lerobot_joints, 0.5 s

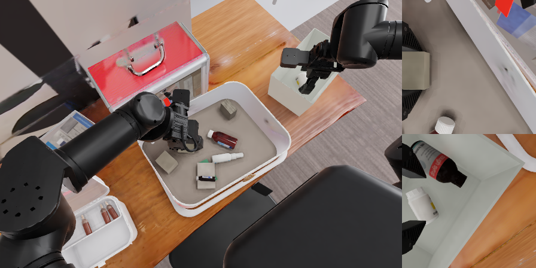R joints -25 -96 46 -124 -53 67 12, 325 -526 99, 14 -24 -96, 69 -68 27, 68. L joints 90 169 68 -81 147 50 52, 378 -40 62, 1 2 -100, -64 -77 -2, 56. Camera 164 53 821, 27 -20 -94, -59 -81 0
{"right_j1.pos": -25.3, "right_j2.pos": -95.7, "right_j3.pos": 45.6, "right_j4.pos": -123.5, "right_j5.pos": -53.3, "right_j6.pos": 66.9, "right_j7.pos": 12.0, "right_grip.pos": 63, "left_j1.pos": 89.5, "left_j2.pos": 169.1, "left_j3.pos": 67.6, "left_j4.pos": -80.7, "left_j5.pos": 147.2, "left_j6.pos": 50.1, "left_j7.pos": 51.9, "left_grip.pos": 52}

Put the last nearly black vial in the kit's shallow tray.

{"right_j1.pos": -25.3, "right_j2.pos": -95.7, "right_j3.pos": 45.6, "right_j4.pos": -123.5, "right_j5.pos": -53.3, "right_j6.pos": 66.9, "right_j7.pos": 12.0, "right_grip.pos": 64, "left_j1.pos": 92.0, "left_j2.pos": 168.5, "left_j3.pos": 70.4, "left_j4.pos": -79.9, "left_j5.pos": 146.3, "left_j6.pos": 51.3, "left_j7.pos": 54.3, "left_grip.pos": 65}
